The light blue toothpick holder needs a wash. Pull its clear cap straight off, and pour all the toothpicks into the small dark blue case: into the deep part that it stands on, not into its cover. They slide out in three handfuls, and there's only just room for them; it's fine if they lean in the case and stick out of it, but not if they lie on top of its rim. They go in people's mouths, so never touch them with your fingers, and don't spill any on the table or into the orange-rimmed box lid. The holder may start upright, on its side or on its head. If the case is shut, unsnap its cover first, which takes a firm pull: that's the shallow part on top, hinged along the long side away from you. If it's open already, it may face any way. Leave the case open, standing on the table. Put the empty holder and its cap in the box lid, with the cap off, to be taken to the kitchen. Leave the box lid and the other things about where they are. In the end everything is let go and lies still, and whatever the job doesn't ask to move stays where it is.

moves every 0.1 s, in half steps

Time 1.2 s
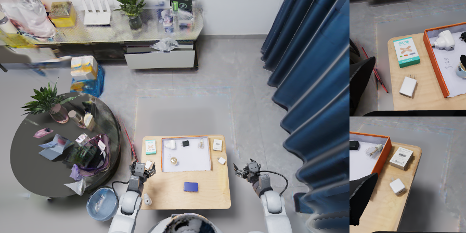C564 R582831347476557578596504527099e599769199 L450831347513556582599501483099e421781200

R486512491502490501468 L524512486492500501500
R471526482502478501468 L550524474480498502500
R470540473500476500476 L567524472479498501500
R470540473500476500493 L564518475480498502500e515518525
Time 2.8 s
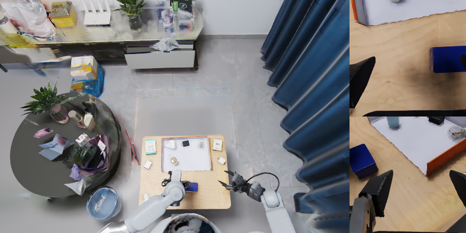C564 R555853329428551548557504582067e609770216 L495853322505594534599499490099e420790245

R469534478502476501500 L558530470476498504500e553512549
R469534478502476501500 L554530472476498504500e549508553
R469536478502476501500 L553530476479498504500
R468536479502476501500 L555532470479498504500
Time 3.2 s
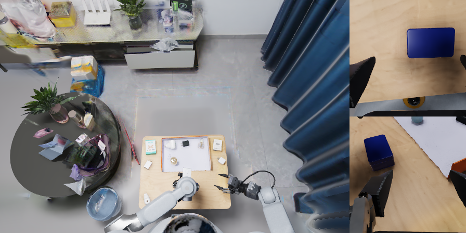C564 R548860325420549535541503591067e608773224 L508858315503598518600498491099e430792255

R469536478502476501500 L557532469478498505500e503462639
R466536475502474501500 L524518489488498506500e481456631
R468536476502474501500 L490506518502502507500
R471532482500478500500 L492506501
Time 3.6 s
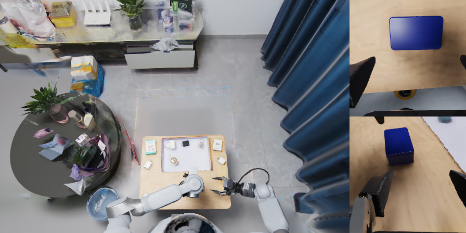C564 R541866320414548521524501597067e605777232 L513861312501599511600500492099e430786272

R485520490500488500500 Le487482535
R488516493500490500500 Le485474547
R486518489500488500500 L496498507
R485516490500490500500 L501500498
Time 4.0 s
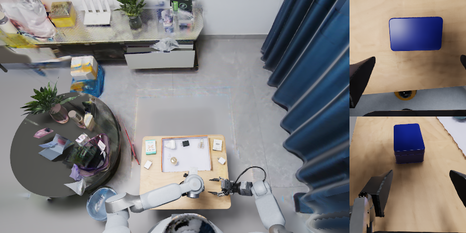C564 R538869318413547514516501599067e602778237 L513861313501599511600500492099e428784277

R489514491500492500500 L501502496e487474544
R491512492500492500500 Le486464555
R489510494502492501500 L492498509
R491510492502492501500
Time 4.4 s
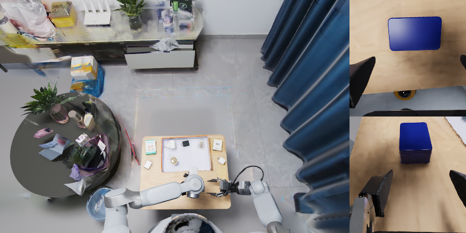C564 R536871316412547509510500599067e601779240 L513861313501599511600500492099e427781282

R492512491500492500500 L498502496e492474538
R494508495 Le491468546
R496504499 L496498507
hold
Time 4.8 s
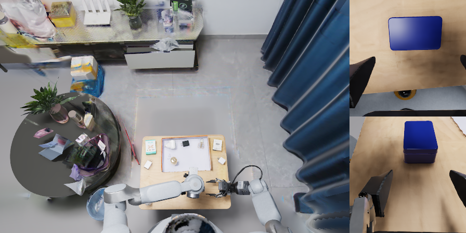C564 R535872315412547507508500600067e600780242 L513861313501599511600500492099e426778286

hold
hold
hold
hold
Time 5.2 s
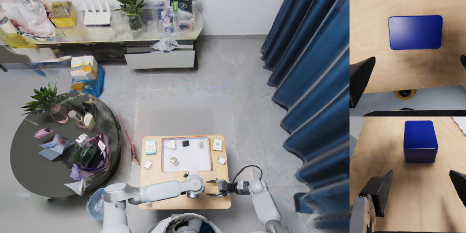C564 R535872315412547507508500600067e600780242 L513861312501599511600500492099e426777287

hold
hold
hold
R476510504 L502526504
R458518507 L502546507
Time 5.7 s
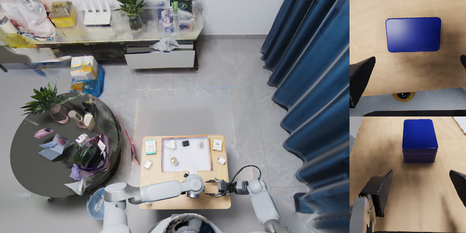C564 R532874316412547507508500600067e599781242 L514864313502599511600499492099e426777287

R449518505 L495552506
R465516505500498500500 L497542503e510496510
R482510503 L499524502e505490517
R485508503 L498518506
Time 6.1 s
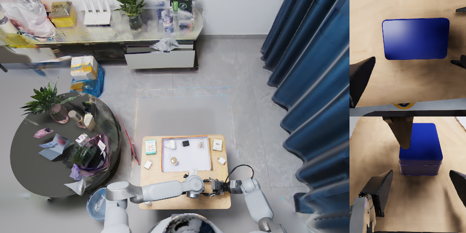C564 R526876317412547506507500600067e594783245 L513871314502599511600499492099e428777288

R484510500 L499520504
R482510500 L499522502
R486508501 L498520499
R489508501 L498518499e505494509
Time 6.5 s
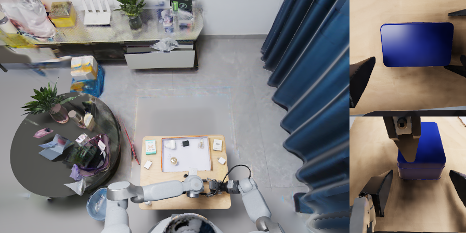C564 R523878317412547506507500600067e592784246 L513874314502599511600499492099e429777289

R487508500 L498516499e504494511
R486506501 L499514504
R489504501 L500512503
R494502501 L500508500
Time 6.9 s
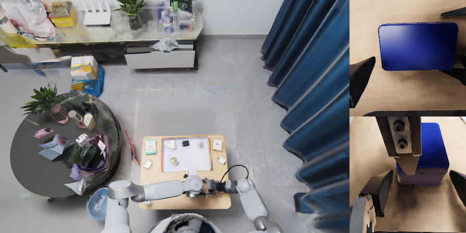C564 R520879317412547506507500600067e591784246 L513877315501599511600499492099e429776290

L500504500
hold
hold
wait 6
R500500500500500500460 L501500498500498500460
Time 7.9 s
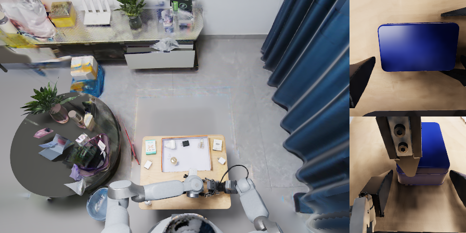C564 R520879317412547506507500600062e591784246 L513877315501599511600500492094e430776290

R500500500500500500460 L500498500500498500460
R500500500500500500460 L500498500500500500460
R500500500500500500460 L499498502500500500460
R500500500500500500460 L500492503496500499460
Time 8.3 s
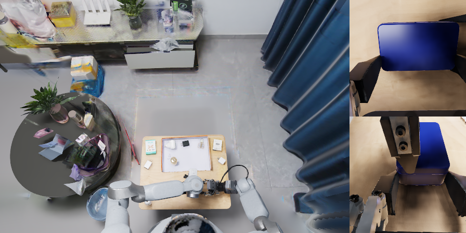C564 R520879317412547506507500600051e591784246 L513877315501599510600500492084e430776290

R500500500500500500460 L500488503492500501460
L502484504489500501490
R504504501 L505482507487500500490
R506504499 L507478511486500499490e510476532
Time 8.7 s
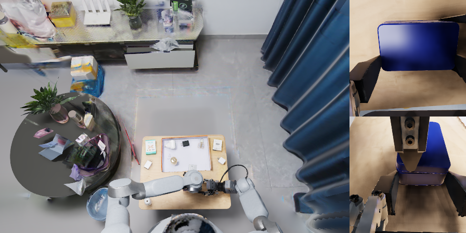C564 R519879317411546506506499600051e590785246 L512875315500600502600500493084e430775291

R508506499 L508476512487500500490e512472539
R510508498 L508480512490502500490
R508508496 L508484512490502500490
R507506495 L506486512489500501490
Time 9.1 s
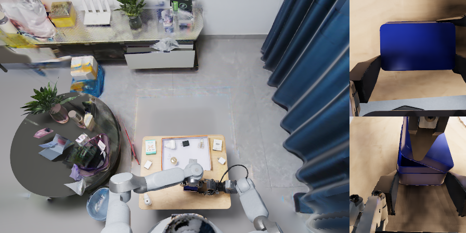C564 R520879318411546506507499600051e591784247 L513872316500600493600499493084e432771297

R505504497 L504486514489500501490e517470537
R503504497 L503488513489500501490e516462541
L501492514
R503504497 L502496510
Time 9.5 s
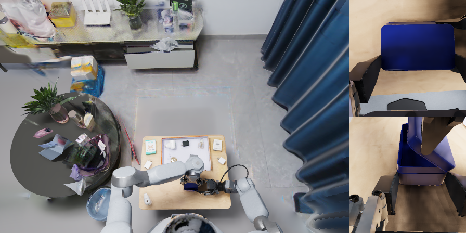C564 R520879318412546506507499600051e591784247 L513870318499599485600500493084e435766302

R501504496 L501496506
R501502496 L501496506
R501502496 L501496506
R501502496 L502496504
R501502496 L502496504
R501502496 L502498504
R501502496
R501504496
R501504496
R501502496
R501502496
R501502496
R499502494 L500500500500500500514
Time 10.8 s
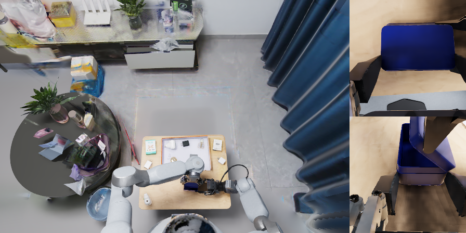C564 R520879318412546506507500600051e591784247 L514870318499599486600500493084e435766303

R499502494 L500500500500500500514
R500502497 L500500500500500500513
L496504492500500500505
L496504492
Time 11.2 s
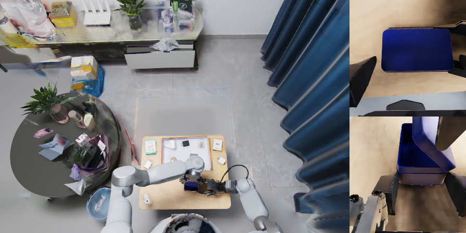C564 R520879318412547506507500600051e591784247 L514869319500599487600499493097e435766303

L496506492
L498504496
L498500480516500500500
L497498466531500497500
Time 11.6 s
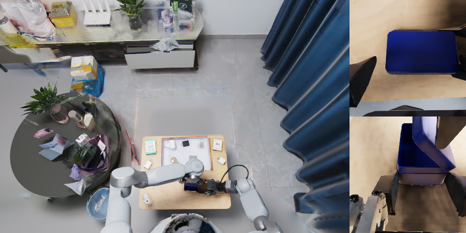C564 R520879317412547506507500600051e591784247 L512870319499600496600501494097e432767301

L501498439535504495500
L501496439535504495500
L474502456532504495500
L447508480529502496500
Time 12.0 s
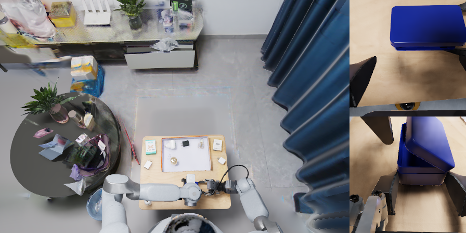C564 R520879317412547506507500600051e591784247 L508871311502598522600500493097e424770295

L445510494520500498500
L480512496520502498500
L502514510527502496500
L506512515514502499500
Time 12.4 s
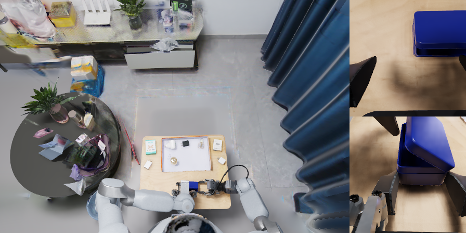C564 R520879317412547506507500600051e591784247 L504873312503593537600500492097e419770292

L502504530
L505478551
L502462551
L505464551
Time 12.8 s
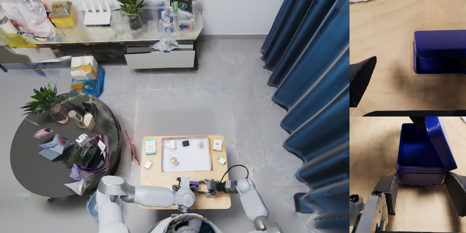C564 R520879317412547506507500600051e591784247 L504870320503593537600500492097e419768295

L505474551
L504492549
L504500552
L502508545
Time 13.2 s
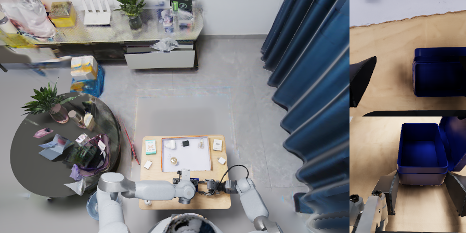C564 R520879317412547506507500600051e591784247 L505869329503593537600500492097e420766297

L501510542
L500480513
L496448489
L504456485e484498495
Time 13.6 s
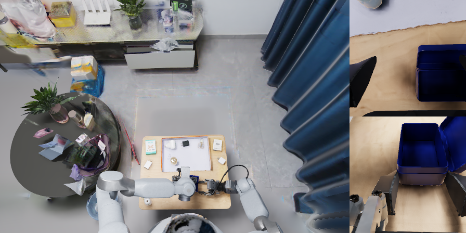C564 R520879317412547506507500600051e591784247 L504864330503593537600500492097e419765298

L508482494e494504492
hold
hold
hold
hold
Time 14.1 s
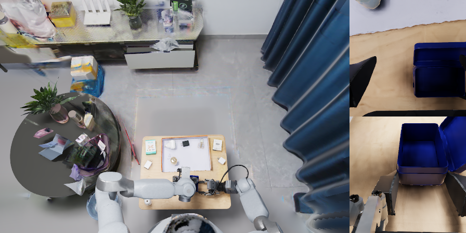C564 R520879317412547506507500600051e591784247 L505863330503593537600500492097e419765297

R500500500500500500514 L502498501500500500468
R500500500500500500514 L502498501500500500468
R500500500500500500512 L500500500500500500475
R496492507 L500500500500500500492
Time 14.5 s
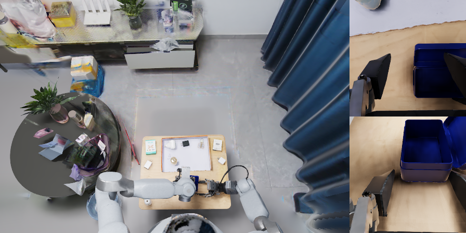C564 R521880316412547505506501600063e591784247 L505863330503593537600500492066e419765297

R498492509
R498494509
R501496506
R499496504
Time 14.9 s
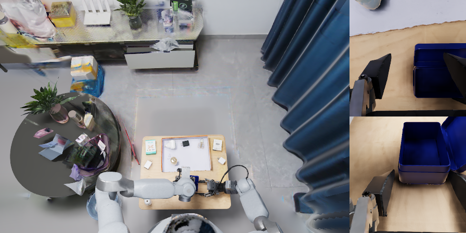C564 R520880317412547506507500600063e591784246 L505863330503593537600500492065e419765297

R533472501 L485474516504504498500
R569450497 L469448532507508498500
R566438502499502502500 L457456550510512498500
R528432507498502506500 L457476553511514496500
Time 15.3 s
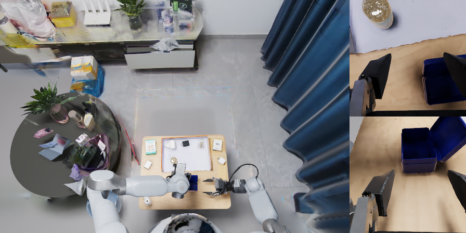C564 R530872317412546507508501600063e598781243 L500856335507591541599499487065e411760298

R506432508498502509500 L449492546510512500500
R496444517497504513500 L449494546510512500500
R485452524495506519500 L452492549510514498500
R479460529495508522500e497502523 L447494549511512499500
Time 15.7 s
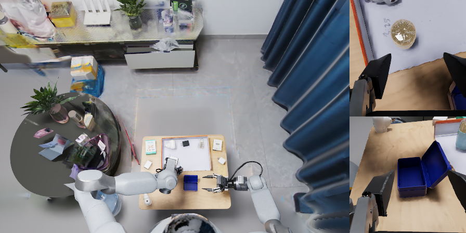C564 R528858322407535509511505599063e600780242 L489855347513587547597499476065e401753296

R481458536493510525500e496502530 L470496530506506499500e473490486
R478458536491508526500 L489500507e492504491
R481472526493506518500
R482470529493508518500
